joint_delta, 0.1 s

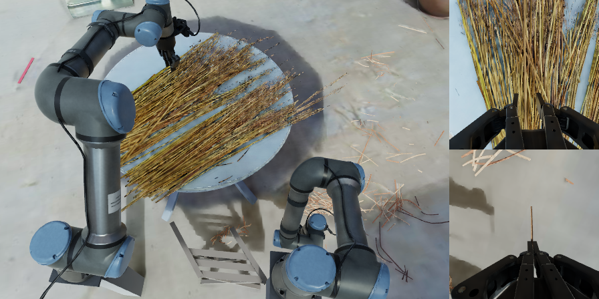R joints -96 -202 -96 28 90 43, 302 -516 -589, 0 0 -100, -76 -65 0, 2. L joints -94 -130 -62 -78 90 39, 747 167 159, 0 0 -100, -69 -72 0, 30. Camera -173 -137 1090, 51 4 -86, 9 -100 0

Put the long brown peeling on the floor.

R497493510496501497498 L500500500500500500501
